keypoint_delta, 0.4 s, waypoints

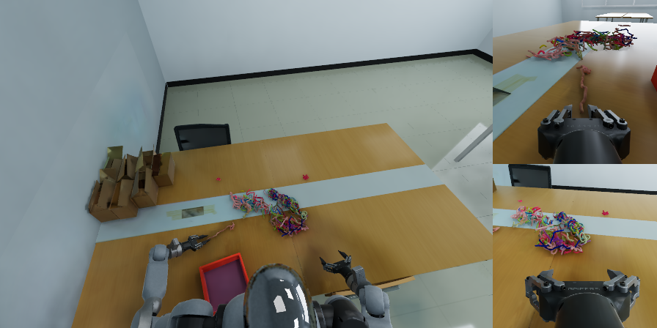R 391 1135 358, -22 59 78, 96 -2 29, 102. L -273 1301 509, 74 46 49, 55 0 -83, 31. Camera 1308, -2 76 65, 100 3 0

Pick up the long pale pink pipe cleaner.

L502502503497500504502500497
